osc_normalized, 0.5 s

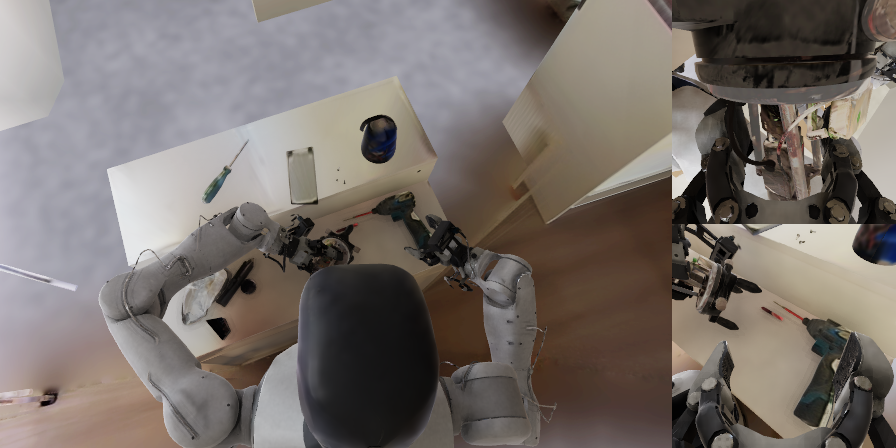R 389 -194 192, 59 75 -30, 79 -61 3, 94. L 328 22 138, -33 -85 -42, 43 -53 73, 63. Camera 70 16 1243, 32 -1 -95, -4 -100 -1

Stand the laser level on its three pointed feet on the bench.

[-0.131, 0.278, -0.096, -0.020, 0.031, 0.286, -0.54, 0.051, -0.054, 0.083, 0.048, 0.480, 0.335, 0.65]
